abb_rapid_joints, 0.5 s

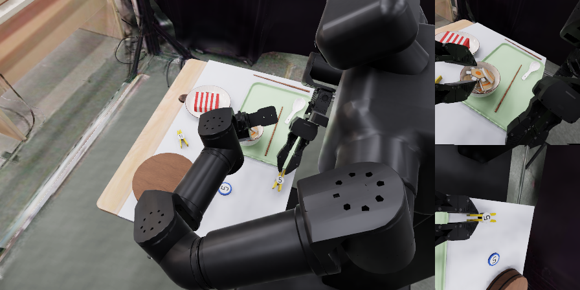R joints -46 -81 124 -127 -3 -3 -4, 109 -123 52, 14 71 -69, 98 0 20, 15. L joints -64 24 -99 -114 -12 25 -37, 269 -183 132, 5 -66 -75, -48 65 -60, 31. Camera 128 427 909, 21 -54 -82, -93 -36 0
T_ROB_R: MoveAbsJ [-46.1,-81.5,124.1,-127.4,-3.1,-2.8,-4.4], vmax, fine, tool0;
T_ROB_R: g_MoveTo 15.1;
T_ROB_L: MoveAbsJ [-63.7,24.2,-99.4,-114.1,-11.7,25.3,-36.9], vmax, fine, tool0;
T_ROB_L: g_MoveTo 31.4;

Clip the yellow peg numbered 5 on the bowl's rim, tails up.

T_ROB_R: MoveAbsJ [-54.9,-94.8,117.9,-138.1,24.1,1.1,15.3], vmax, fine, tool0;
T_ROB_R: g_MoveTo 11.9;
T_ROB_L: MoveAbsJ [-67.8,45.4,-94.5,-116.1,-8.9,5.4,-39.7], vmax, fine, tool0;
T_ROB_L: g_MoveTo 56.2;
